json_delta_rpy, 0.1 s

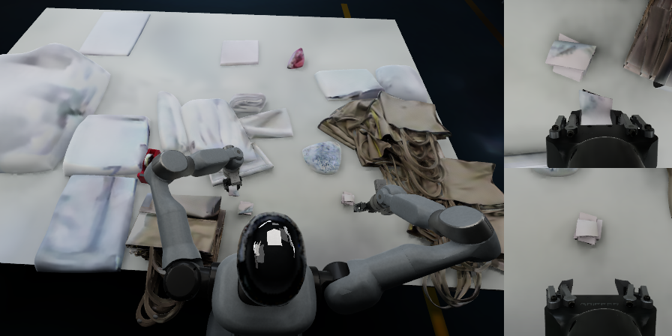R 413 -483 142, 25 -1 -97, 0 -100 1, 68. L 533 143 75, 1 1 -100, -30 95 1, 46. Camera -155 41 1343, 55 1 -84, 3 -100 2

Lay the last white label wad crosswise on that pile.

{"right": {"grip": 0.68}, "left": {"position": {"x": -2.0, "y": -4.5, "z": -0.6}, "rotation": {"roll": -0.1, "pitch": -0.2, "yaw": -0.3}, "grip": 0.39}}
